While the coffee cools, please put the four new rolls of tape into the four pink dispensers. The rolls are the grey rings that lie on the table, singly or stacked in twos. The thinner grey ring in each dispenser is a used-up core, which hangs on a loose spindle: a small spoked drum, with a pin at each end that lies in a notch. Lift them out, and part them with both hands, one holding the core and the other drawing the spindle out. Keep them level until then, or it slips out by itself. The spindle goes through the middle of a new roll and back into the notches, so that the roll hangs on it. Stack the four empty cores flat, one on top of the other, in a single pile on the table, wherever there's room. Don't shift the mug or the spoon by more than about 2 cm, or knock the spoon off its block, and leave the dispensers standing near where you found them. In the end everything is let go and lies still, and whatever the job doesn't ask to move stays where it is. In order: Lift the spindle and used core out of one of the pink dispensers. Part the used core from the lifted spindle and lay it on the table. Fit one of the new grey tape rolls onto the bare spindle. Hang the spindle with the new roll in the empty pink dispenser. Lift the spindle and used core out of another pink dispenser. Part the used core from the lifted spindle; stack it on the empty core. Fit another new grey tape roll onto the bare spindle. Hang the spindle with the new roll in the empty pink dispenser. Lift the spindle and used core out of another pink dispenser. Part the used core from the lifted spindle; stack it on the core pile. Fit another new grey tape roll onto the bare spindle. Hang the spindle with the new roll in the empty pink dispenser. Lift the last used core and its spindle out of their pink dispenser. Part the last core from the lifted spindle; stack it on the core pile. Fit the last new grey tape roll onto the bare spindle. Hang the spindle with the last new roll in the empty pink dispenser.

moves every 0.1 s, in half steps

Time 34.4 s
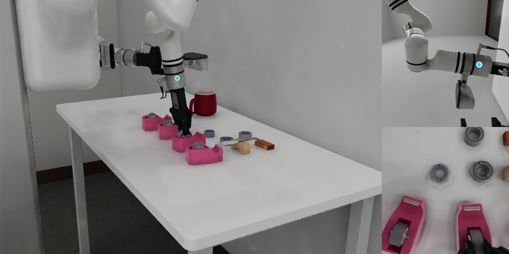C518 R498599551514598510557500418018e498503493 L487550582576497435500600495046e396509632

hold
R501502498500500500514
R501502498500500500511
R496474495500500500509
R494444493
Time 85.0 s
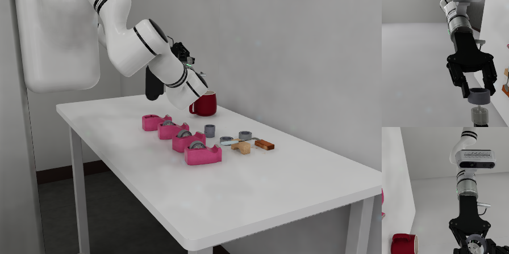C518 R495550575491497600507400498034e481522454 L505551585581518443485598510003e389520624

R522536496486512531490 L533500549
R533558492478518548490 L538496551
R543574492472524560490 L533496541
R545576491470526563490 L519496522
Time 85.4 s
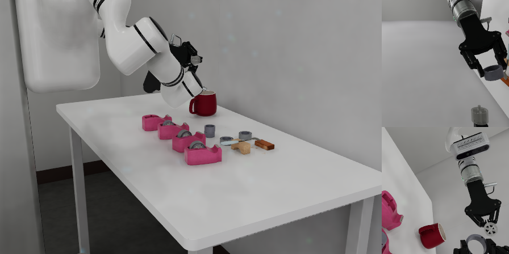C518 R503562574504513599544411510034e481521452 L512551595581518444485598510003e397519625

R541576490470526563490 L507496504
R537568491472528560490
R533564492471532558490e520484503
R525558493471536556490e519484509
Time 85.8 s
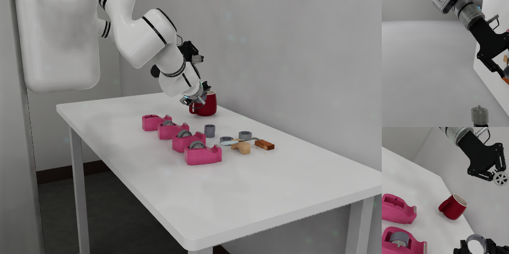C518 R510576573515537592582443510034e486517453 L512551595581518444485598510003e398519626

R522554491469536553490
R512548492470540555490
R512544492469542551490
R503538497473540550490e546466558
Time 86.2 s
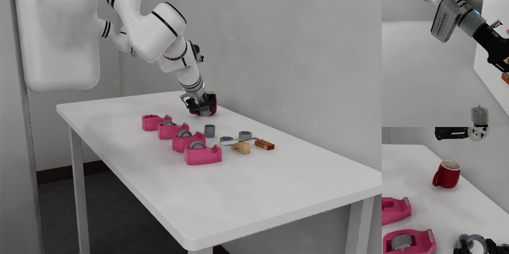C518 R513587571520563575598482489034e491514459 L512550595581517444486598510003e398519626

R504536499474536547490e555450569
R512522499479524527490
R509518495484520523490
R501512498491508513490e513484523
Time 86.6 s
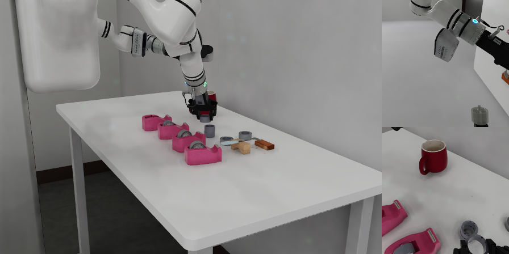C518 R514591571517576563597500474034e498508469 L512550595581517444486598510003e398519626

hold
R501502498
hold
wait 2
R511510524499502498508
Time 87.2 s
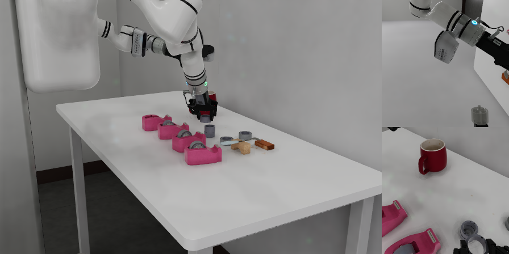C518 R515592571517577561596500473034e498507471 L512550595581517444485598510003e398519626

R519520551
R513522559
R508524550
R503522526
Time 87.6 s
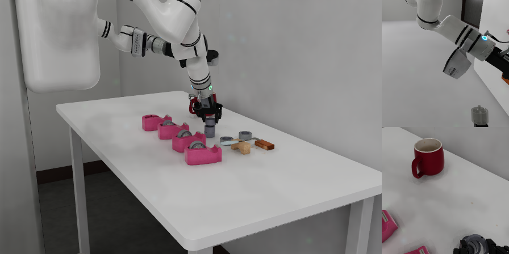C518 R519597580518577561596499473034e498508482 L512550595581517444485598510003e398519626

R497516511
R495510504
R497506503
R497504503502498501514
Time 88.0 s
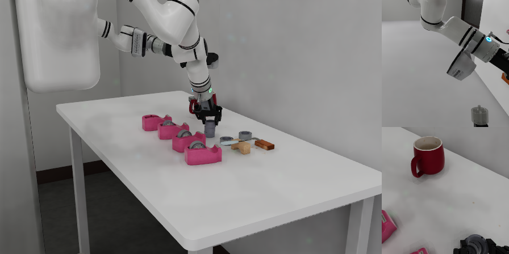C518 R519599581517577562596500473036e497509483 L512550595581517444485598510003e398519626

R497502503501498502512
R500500500500502500508
hold
hold
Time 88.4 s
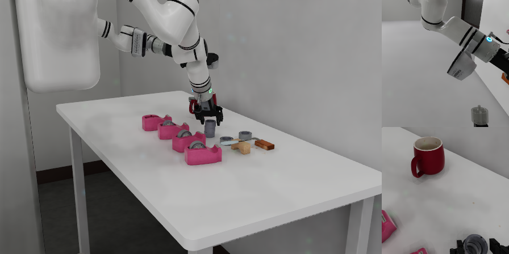C518 R519599581518577562596500473045e497509483 L512550595581517444485598510003e398519626

hold
hold
hold
hold
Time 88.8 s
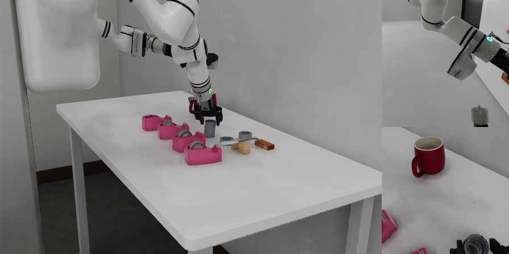C518 R519599581518577562596500473045e497509483 L512550595581517444485598510003e398519626

hold
R495472483
R492446467
R523470450487488498508
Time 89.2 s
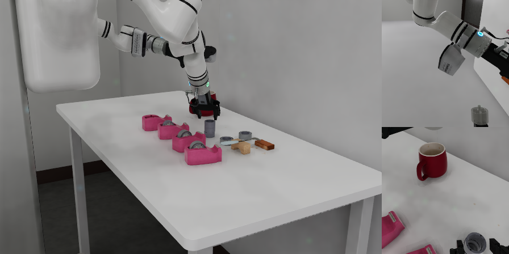C518 R516594577515578561597500476047e499507478 L512550595581517444485598510003e398519626

R551506437476480497508
R567512430484486501505
R561516424495488504500
R544522423500494508500
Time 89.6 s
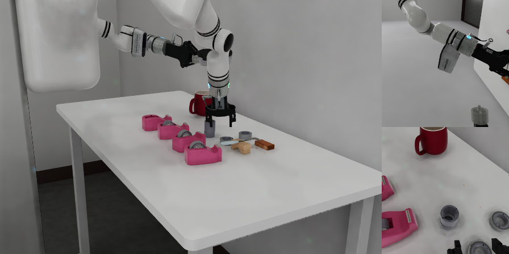C518 R527596563508583555600497491053e502500476 L512550595581517444485598510003e398519626

R530520433501500510500
R513510465500500506500
R501504489
hold
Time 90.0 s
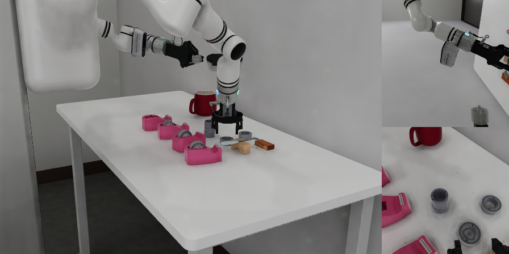C518 R530598556505583555600500491053e500504472 L512550595581517444485598510003e398519626

hold
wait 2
R502516514
R504534528
R498540530
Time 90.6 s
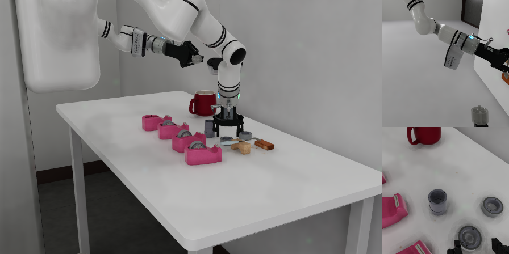C518 R531601559505583555600499492053e499506475 L512550595581517444485598510003e398519626

R497536526
R497528520
R497522518
R499514511
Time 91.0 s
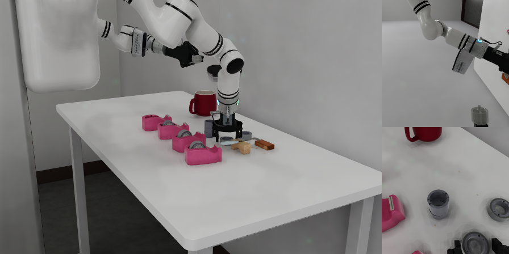C518 R531607564505583555600500492053e496511484 L512550595581517444485598510003e398519626

R499508504
R500504500500502500460
R500502500502502499460
R499502498500500500460
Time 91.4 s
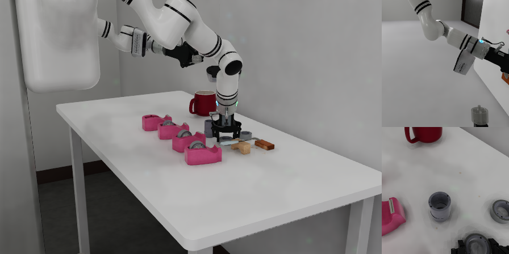C518 R530608565505583556600501491042e495512485 L512550595581517444485598510003e398519626

R503502495500500500460
R503502495499500498460
hold
hold
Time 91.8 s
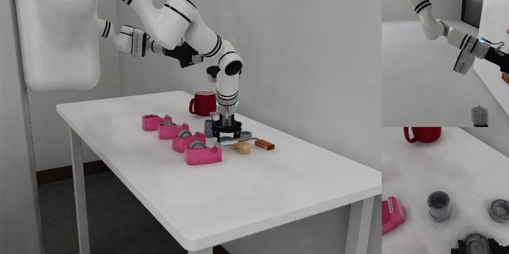C518 R531608564505583556600500491042e496511484 L512550595581517444485598510003e398519626

hold
hold
R498472499
R498444499499498498490
R489426505507478479490
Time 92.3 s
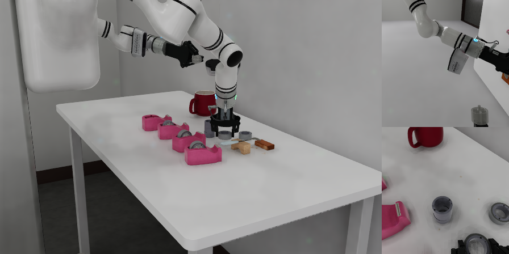C518 R529603564504583556600501491042e498508480 L512550595581517444485598510003e398519626

R473424508512464463490
R456430506516458456490
R451432510519452451490
R450434513520454448490e487500433
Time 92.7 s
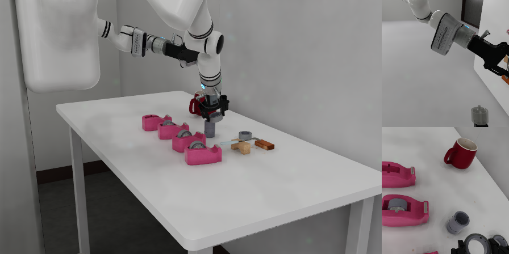C518 R522589566511574566593470519042e501500466 L512550595581517444485598510003e398519626

R450434514523456450490e472526431
R448434515529460448490
R448432515533466449490
R443430519537470450490
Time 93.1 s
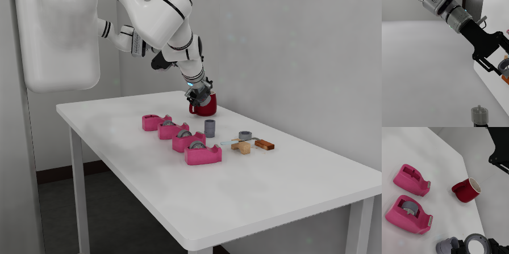C518 R510574569515551584561428533042e492509451 L512550595581517444485598510003e398519626

R446424522542472452490
R448424521545474454490
R450424521546476451490
R454430520544478456490e456546505 L483500478
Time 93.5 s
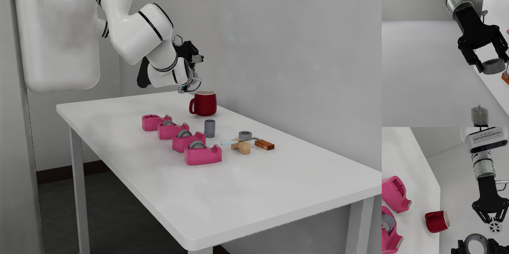C518 R501558573510518598525404515042e483516447 L512550594581517444486599509003e397519625

R456434519539480462490e463544517 L468500453
R465450514528484469490 L460506449
R474462512522488481490 L466506462
R488478508512494490490 L480504483
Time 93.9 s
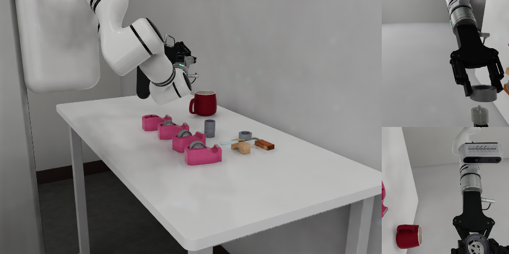C518 R495550575502499600505400499042e479522450 L506550584581517443486599509003e389521624

R493488506 L493502498
R497492503 L499502504
R497492503
R497492503
